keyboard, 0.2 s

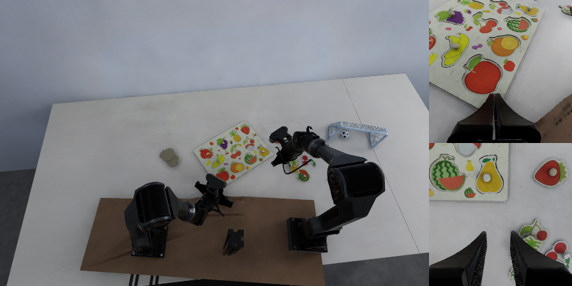R 270 901 394, -10 98 16, 82 0 57, 26. L 17 959 289, 39 68 63, 85 0 -52, 0. Camera 976, -1 89 46, 100 1 0

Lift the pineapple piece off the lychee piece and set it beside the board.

R> d17 s7 i1 e3
